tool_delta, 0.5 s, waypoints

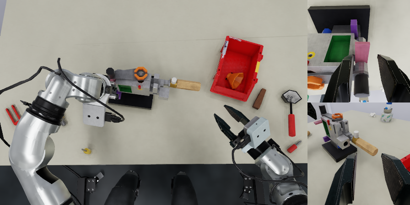R 169 652 148, -63 13 76, 77 3 63, 31. L -122 671 217, 4 96 28, -99 -1 17, 30. Camera 823, 0 97 26, 100 0 0

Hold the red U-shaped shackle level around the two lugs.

R433541445436491526499 L578635518488489447501
